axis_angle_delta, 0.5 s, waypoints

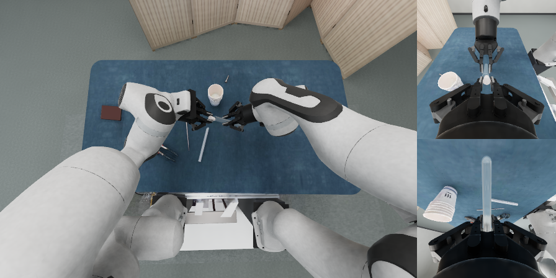R 426 -3 148, -7 71 -71, -100 -9 0, 20. L 414 76 211, 7 -70 -71, -100 -9 -1, 19. Camera 205 54 857, 18 2 -98, 6 -100 -1

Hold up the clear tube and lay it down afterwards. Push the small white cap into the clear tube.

right gripper: 0.0
left position: 0.4 0.0 0.3; rotation: -0.98 -0.18 -0.07 0.3; gripper: 0.0
